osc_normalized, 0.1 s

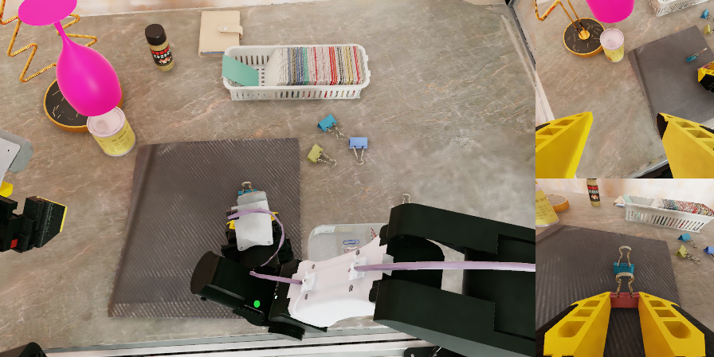R 243 5 26, 87 7 -48, 13 -99 8, 31. L 235 304 166, 52 -25 -82, -42 -91 1, 79. Camera -21 -11 703, 45 -1 -89, -5 -100 -1

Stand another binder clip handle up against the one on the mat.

[-0.007, 0.006, 0.004, 0.000, -0.001, 0.004, 0.45, 0.000, 0.000, 0.000, 0.000, 0.000, 0.000, -0.71]
